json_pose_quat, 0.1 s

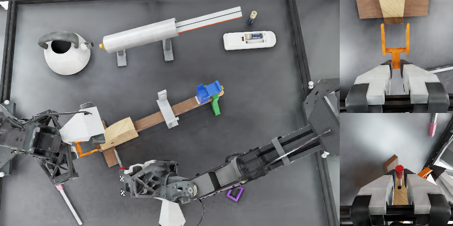R -108 97 54, 24 75 -61, -24 66 71, 12. L -52 222 78, 1 -2 -100, -95 -32 0, 11. Camera -164 -5 782, 26 -2 -97, -7 -100 0
{"right": {"position": [-0.108, 0.097, 0.054], "rotation": [0.163, -0.061, 0.896, 0.409], "gripper": 0.012}, "left": {"position": [-0.052, 0.222, 0.078], "rotation": [0.008, 0.812, -0.584, 0.011], "gripper": 0.011}}

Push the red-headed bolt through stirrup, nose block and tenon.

{"right": {"gripper": 0.000}, "left": {"position": [-0.048, 0.216, 0.072], "rotation": [0.006, 0.815, -0.579, 0.014], "gripper": 0.000}}
